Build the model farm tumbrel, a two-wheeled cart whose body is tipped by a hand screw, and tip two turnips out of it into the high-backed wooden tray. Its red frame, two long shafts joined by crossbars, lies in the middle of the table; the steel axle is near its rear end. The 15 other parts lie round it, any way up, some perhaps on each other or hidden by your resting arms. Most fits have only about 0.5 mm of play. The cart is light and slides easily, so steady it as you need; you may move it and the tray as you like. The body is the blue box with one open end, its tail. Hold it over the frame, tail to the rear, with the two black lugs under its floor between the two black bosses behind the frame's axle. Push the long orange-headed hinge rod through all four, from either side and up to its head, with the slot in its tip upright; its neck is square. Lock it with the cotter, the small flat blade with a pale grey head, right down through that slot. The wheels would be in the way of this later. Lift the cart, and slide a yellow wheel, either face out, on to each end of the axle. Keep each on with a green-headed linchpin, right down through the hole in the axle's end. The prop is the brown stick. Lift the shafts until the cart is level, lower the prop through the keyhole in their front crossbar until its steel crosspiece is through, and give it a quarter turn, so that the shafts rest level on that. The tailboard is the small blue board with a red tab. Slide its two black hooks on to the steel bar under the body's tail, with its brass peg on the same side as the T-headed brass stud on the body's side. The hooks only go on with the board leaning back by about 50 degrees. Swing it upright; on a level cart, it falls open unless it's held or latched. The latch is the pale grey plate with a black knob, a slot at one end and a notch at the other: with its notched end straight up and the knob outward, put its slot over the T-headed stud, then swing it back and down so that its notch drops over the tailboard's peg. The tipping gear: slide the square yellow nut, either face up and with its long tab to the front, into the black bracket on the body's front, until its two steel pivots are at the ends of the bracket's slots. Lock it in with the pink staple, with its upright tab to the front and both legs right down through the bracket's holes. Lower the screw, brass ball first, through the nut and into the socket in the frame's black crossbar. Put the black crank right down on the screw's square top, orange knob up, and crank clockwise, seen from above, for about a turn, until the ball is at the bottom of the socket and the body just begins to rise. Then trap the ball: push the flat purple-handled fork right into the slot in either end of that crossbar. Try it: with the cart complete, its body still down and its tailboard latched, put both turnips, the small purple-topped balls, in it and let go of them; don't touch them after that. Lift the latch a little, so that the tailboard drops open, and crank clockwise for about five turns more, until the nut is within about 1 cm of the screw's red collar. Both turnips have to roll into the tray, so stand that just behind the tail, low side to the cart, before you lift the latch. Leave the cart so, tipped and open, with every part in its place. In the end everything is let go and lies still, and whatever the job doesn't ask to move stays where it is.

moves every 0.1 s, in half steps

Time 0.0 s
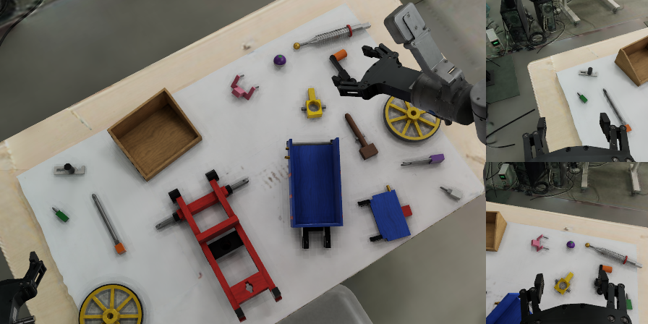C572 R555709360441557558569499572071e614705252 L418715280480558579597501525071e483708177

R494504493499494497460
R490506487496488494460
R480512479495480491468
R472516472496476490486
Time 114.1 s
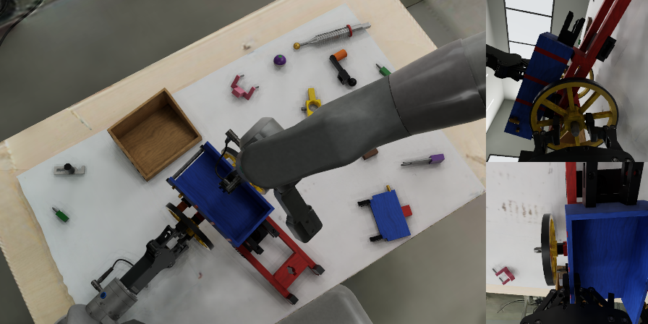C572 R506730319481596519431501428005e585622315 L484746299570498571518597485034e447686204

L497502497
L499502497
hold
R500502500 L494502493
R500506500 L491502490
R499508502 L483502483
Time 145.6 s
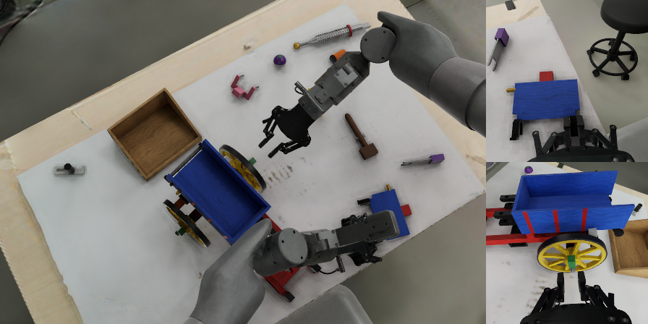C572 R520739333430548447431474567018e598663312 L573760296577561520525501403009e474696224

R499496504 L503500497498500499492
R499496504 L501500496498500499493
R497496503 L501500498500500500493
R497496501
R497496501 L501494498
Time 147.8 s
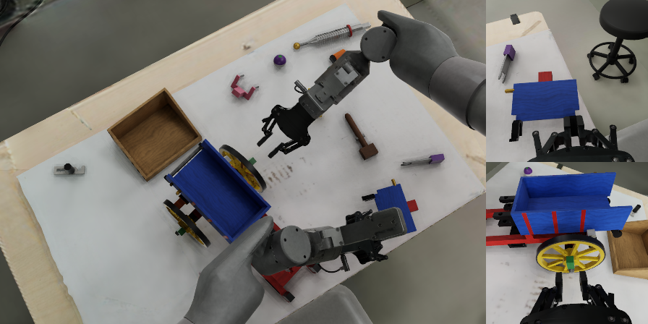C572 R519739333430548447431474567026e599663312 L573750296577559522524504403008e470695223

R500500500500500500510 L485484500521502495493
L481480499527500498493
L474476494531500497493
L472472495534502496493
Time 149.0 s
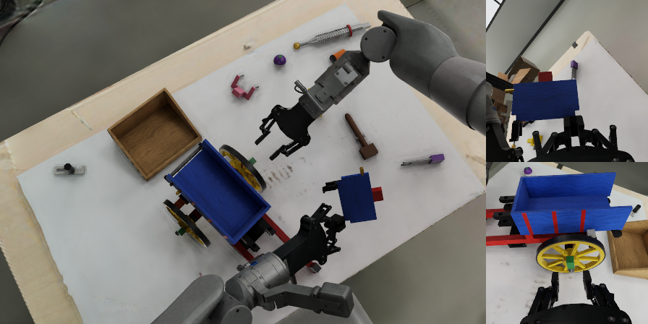C572 R519739333430548447431474567032e599662312 L549731299576528558525571434008e450690202

R499486497495506502500 L448472496533494504493
R498472495490512503500 L448470496532492506493
R498458493486516503500e545464505 L445470498532490506493
R498450488481520503500e552462504 L445470498532490506493
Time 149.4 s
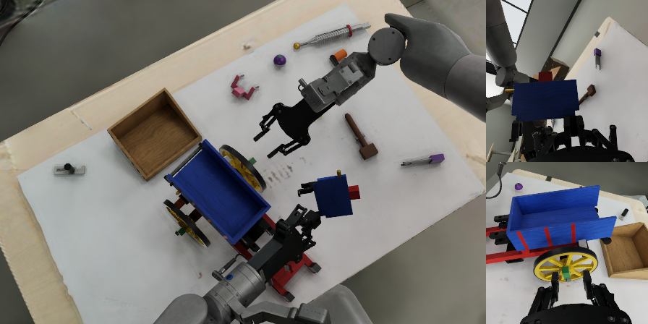C572 R518732332424542451439478576032e606658312 L538724299571515569524586456008e446687195

R502446484479522505500 L445472498532490506493
R502442479476524507500 L444472499531490508493
R501442477473524509500 L442474499530488510493
R499444476473522509500 L442474499531486508493e497496464
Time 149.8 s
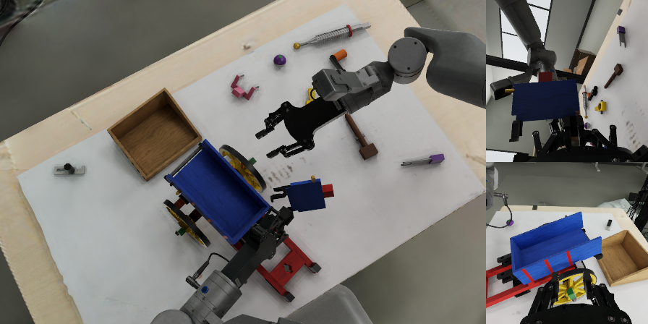C572 R518721328414529459455491589032e619653310 L526717299565501576521596481008e443684189

R499448476471522508500 L445476498530486510493e501500466
R499452476470522510500 L442478501528484511493
R500456474472520510500 L442478501528482511493
R500460472470518510500 L442478499528482511493
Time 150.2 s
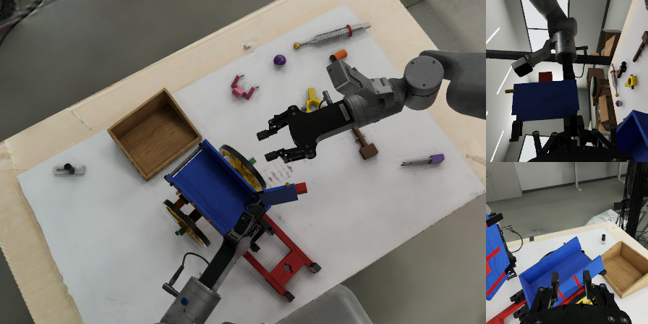C572 R517710324406515469469508595032e628650306 L515711300556488582514599505008e443684184

R500460472470518512500 L444482499528482511493
R500464472470518512500e536508475 L446482500528480511493
R498468471469516513500e530510478 L451482500525480512493
R498470473468516515500 L451484498525480512493
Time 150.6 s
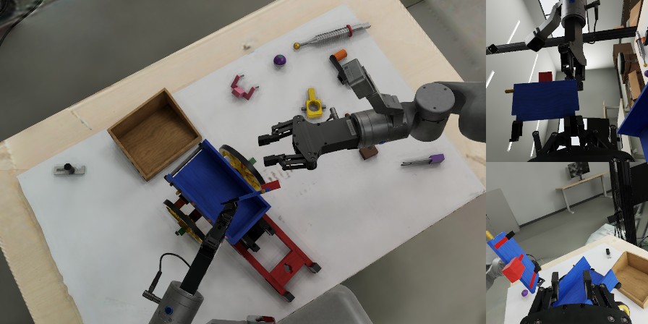C572 R517702319402500480480527594032e635651302 L504705300546474585503596528008e443684181

R497474471469514513500 L453484499525478512493
R498474471469514513500 L457486500523476513493
R496476473468512515500 L463484500523476513493
R496478473467510517500 L464486499523476511493
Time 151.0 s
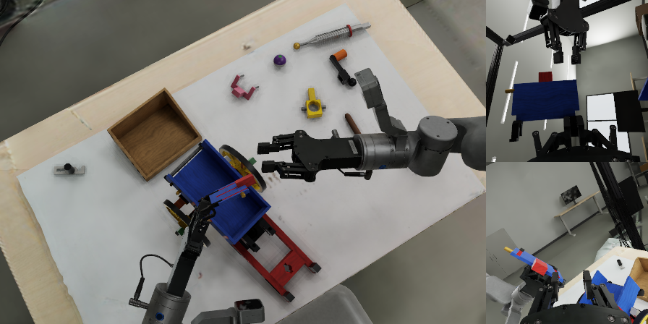C572 R516696315401485492486546587032e637653300 L494701300534462586487589544008e445686180

R494480472469510518500 L468488498522476511493
R492484471469508518500 L470490499519474512493
R490486472468506520500 L477492499517478511493
R489488474468508522500 L486494499514482508493
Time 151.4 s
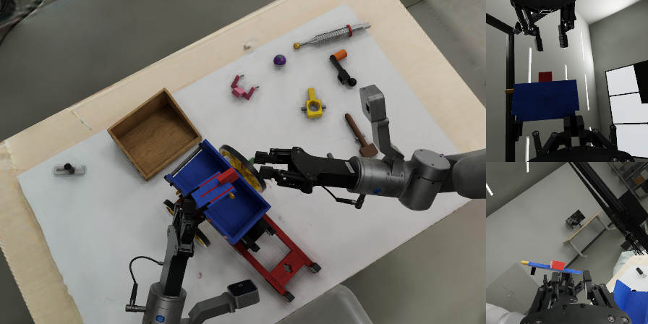C572 R515692310404471504484563576032e636657299 L489698300523452585471580553008e448689180

R486492475470506522500e487548490 L492500499507490503493
R486496475470504520500e484552487
R493502486482504512500
R492504488485502511500
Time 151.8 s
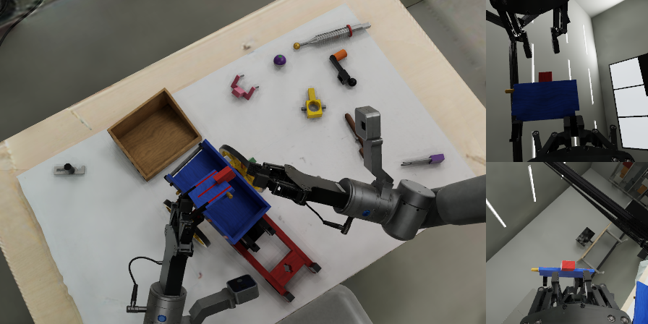C572 R513691307409460513478572565032e633665297 L488698300521450584469578554008e449690181

R490502494483502515500
R487504489484502513500
R492504493488502508500
R492504493490500509500
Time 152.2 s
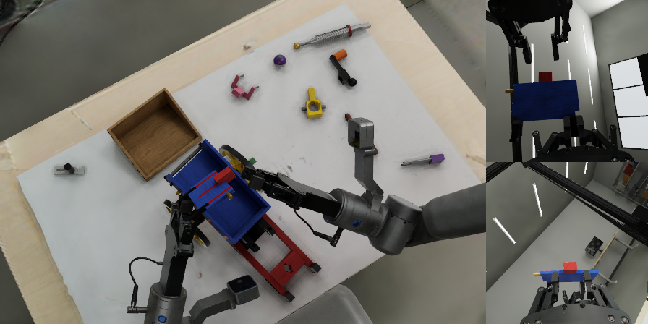C572 R511691306413454518472576558032e630671296 L488698300521450584469578554008e450690181

R491506496489500511500
R490508494487502512500e490540477
R493506495491502505500e497528480
R499504497
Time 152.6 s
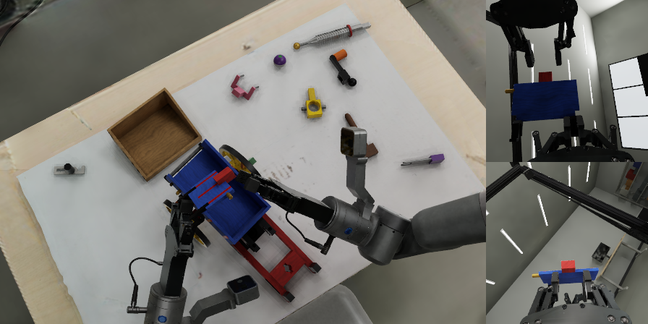C572 R509692305416451522468578554032e628676294 L488698300521450584469578554008e450690181

hold
hold
hold
R491496501502500501494
R483490500502500501494
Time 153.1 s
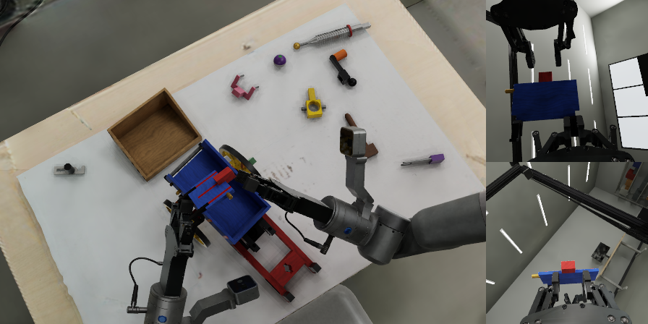C572 R509692305416451522469578554029e628676294 L488698300521450584469578554008e450690181

R478484502
R479484505
R484488502e496510494
R487490501e498512493
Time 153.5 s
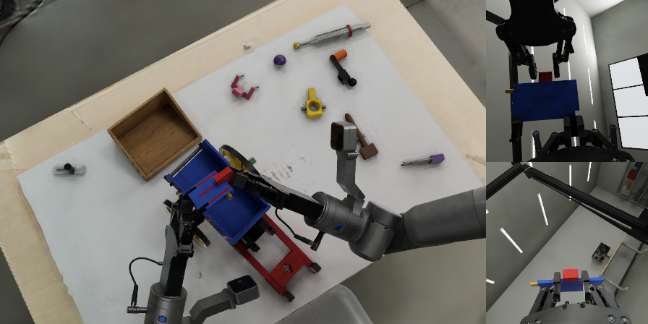C572 R505689306416451522469578555027e627677294 L488698300521450584469578554008e450690181

R490494503
R488492502
R491494501
R491492501
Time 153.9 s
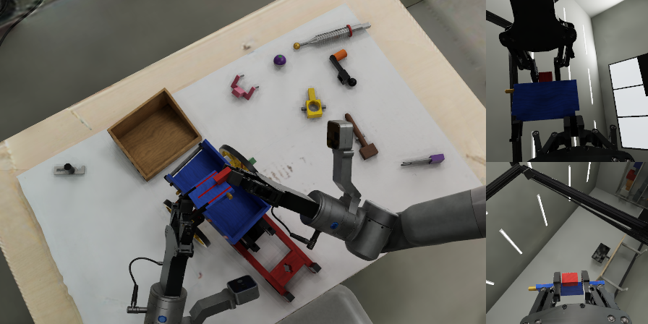C572 R503688307416451522469578554027e626678294 L488698300521450584469578554008e450690181

R489492500
R491492501
R494494500
R496496500499500502481
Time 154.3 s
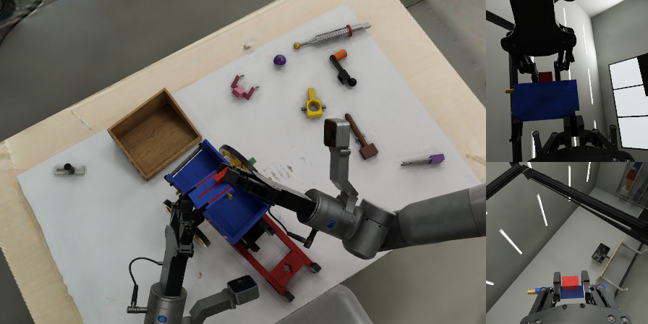C572 R502687307416451522469578554023e625678294 L488698300521451584469579554008e450690181

R496498499499498502481
R498500499500500500489
R498500499500500500489
R498500499500500500489
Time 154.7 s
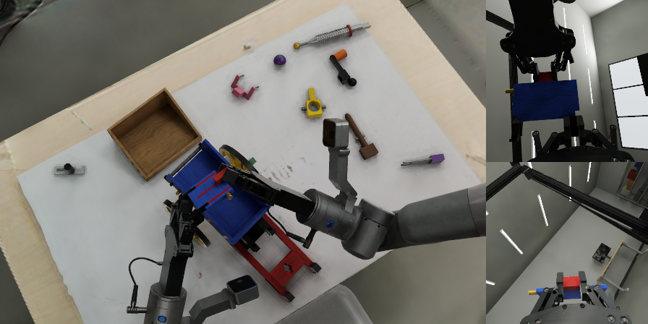C572 R502687307416451522468578554020e625678294 L488698300521451584469579554008e450690181

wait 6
L502498501500500500514
L502498501500500500509
L502500501500500500507
hold
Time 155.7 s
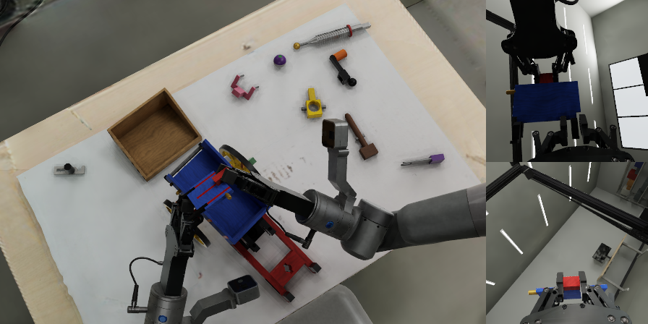C572 R502687307416451522468578554020e625678294 L488698300521450584469578554017e450690181

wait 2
L498504495
L497506492
L494510483
L492514477
L490520470
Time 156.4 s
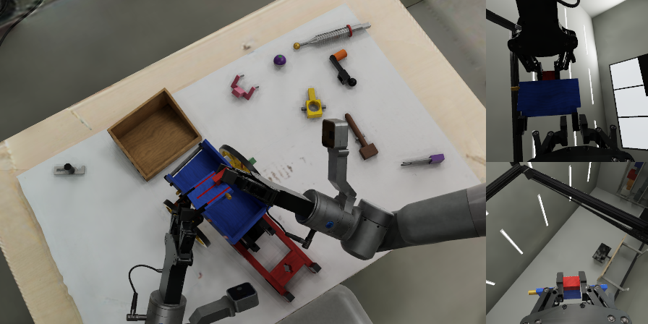C572 R502687307416451522468578554020e625678294 L488699296521450584469578554017e450690179

L488524465
L488526465
L489524468
R499498504500502494490 L490514483493500506500
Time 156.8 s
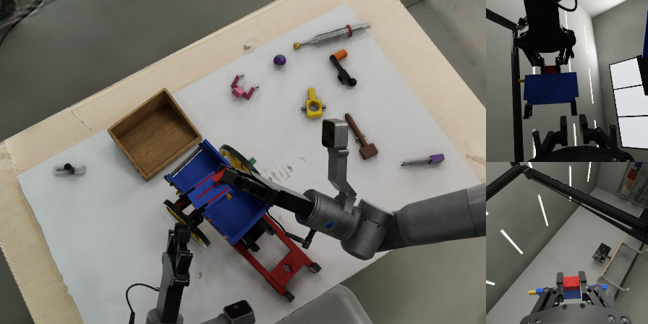C572 R501687307415452522469578554020e625677295 L486704290521451585469579553017e449688175

R496496505503506488490 L489508496487500510500
R493494506503510482490 L487496501485502516500
R489494506503512477490 L484494502482506519500
R485494511507512473490 L477494504480508524500
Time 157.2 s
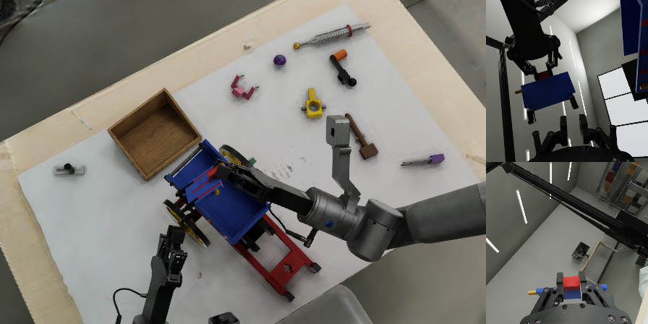C572 R499688309411465528486581558020e628672297 L484705290529466589461581544017e443680171

R481496514506512468490 L473494504479508526500
R481496516506512468490e507470514 L468492505477508525500
R477498515506510468490e502476512 L468492505476508527500
R475502520506510468490 L465490506478510528500
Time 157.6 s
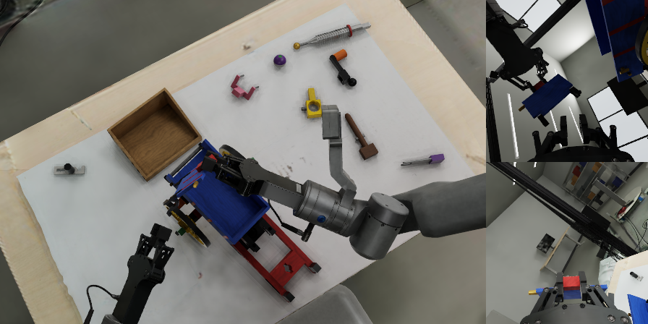C572 R495689313407487535512578561020e628666300 L478705291539489591448579532017e436667167

R472502521508510469490 L463488507479510526500
R470506520506508468490 L458486507481510527500
R467508517506506468490 L458488507480512529500
R467506519507504466490 L458488509481512527500
